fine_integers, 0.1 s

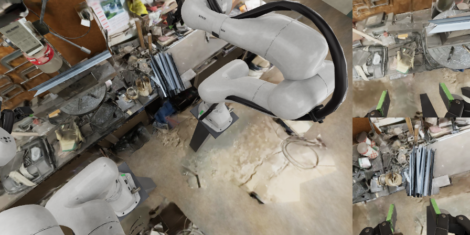R 359 -369 581, 45 9 -89, -13 -98 -16, 63. L 351 405 588, 48 1 -88, -3 -100 -3, 88. Camera -186 79 1179, 27 -22 -94, -64 -77 0
35908,-36860,58099,-29263,2480,-6807,6340,35131,40487,58831,-30277,597,-7703,8760

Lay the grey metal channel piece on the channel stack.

37222,-30549,58200,-27445,5416,-5350,5632,35131,40487,58831,-30277,597,-7703,8760
